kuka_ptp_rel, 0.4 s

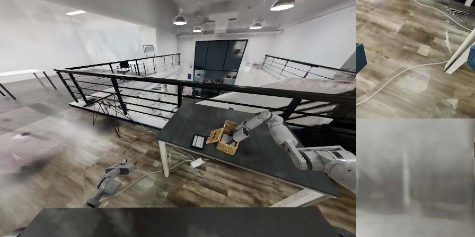R joints -35 63 78 -43 48 90 -68, 616 -408 47, 21 34 -91, 85 -53 -1, 94. L joints -81 -91 105 -97 18 43 -22, 519 406 -115, 74 -1 -67, 0 -100 1, 94. Torso joints 142. Base. Camera 54 -1 671, 81 0 -58, 0 -100 -1

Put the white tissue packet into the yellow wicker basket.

R: PTP_REL {A1 1.15, A2 -0.21, A3 0.01, A4 -1.60, A5 -0.15, A6 2.58, A7 1.14}
R: GRIP(93.4)
